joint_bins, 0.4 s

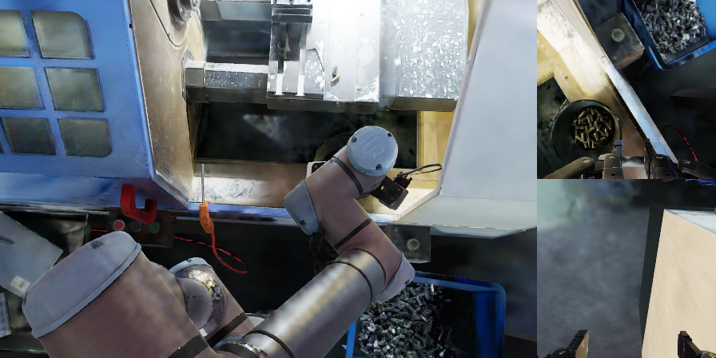R joints 46 -126 110 -95 -70 -41, 376 -438 735, 48 0 -88, -2 100 -1, 87. L joints 42 -90 135 -136 -91 -104, 351 190 363, -1 -2 -100, -84 54 0, 23. Camera 146 307 1351, 22 6 -97, 7 -100 -5

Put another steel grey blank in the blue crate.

128 128 128 128 128 128 254 114 106 158 121 129 150 1
